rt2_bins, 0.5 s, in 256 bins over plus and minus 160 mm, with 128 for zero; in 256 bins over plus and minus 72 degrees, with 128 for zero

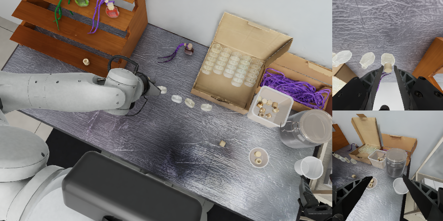R 252 -405 178, 75 32 -58, 38 -93 -3, 82. L 353 164 53, 50 0 -87, 0 100 0, 32. Camera 115 -17 823, 21 10 -97, 41 -91 0

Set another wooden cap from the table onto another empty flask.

0 128 128 128 128 128 128 0 122 128 147 128 128 128 154
